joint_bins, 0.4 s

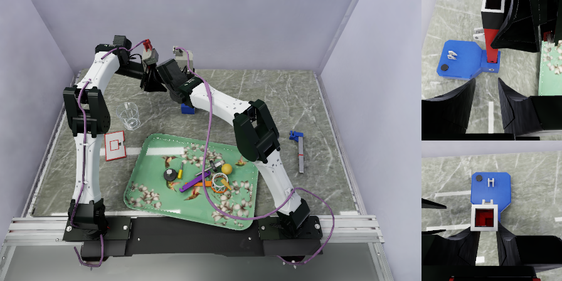R joints 43 133 116 -23 39 28, 494 41 150, 87 -4 -50, -5 -100 0, 24. L joints -5 144 136 -66 68 72, 508 123 146, 3 -93 -36, -100 -4 1, 37. Camera -197 -38 878, 53 -2 -85, -1 -100 1

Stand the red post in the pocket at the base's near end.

129 128 128 128 128 129 31 128 128 128 128 128 128 111
